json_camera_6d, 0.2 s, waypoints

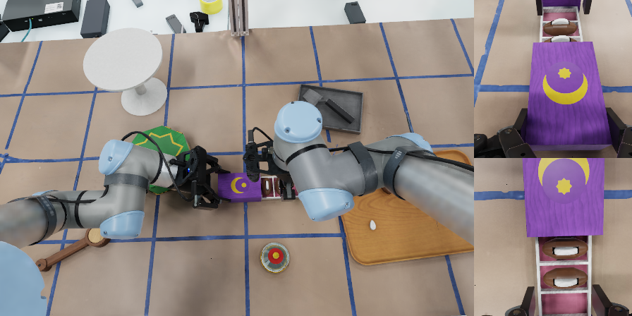R 119 65 784, 6 41 91, -3 -91 41, 56. L -26 77 808, 74 26 62, 2 91 -41, 71. Camera 796, -5 -41 -91
{"right": {"position": [0.119, 0.065, 0.784], "rotation": [-0.998, 0.049, 0.038, -0.029, -0.910, 0.413], "gripper": 0.056}, "left": {"position": [-0.026, 0.077, 0.808], "rotation": [0.668, -0.318, -0.672, 0.023, 0.912, -0.409], "gripper": 0.071}}

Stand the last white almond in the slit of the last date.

{"right": {"position": [0.186, 0.080, 0.743], "rotation": [-0.998, 0.050, 0.039, -0.029, -0.910, 0.414], "gripper": 0.033}, "left": {"position": [-0.026, 0.077, 0.808], "rotation": [0.668, -0.318, -0.672, 0.023, 0.912, -0.409], "gripper": 0.052}}
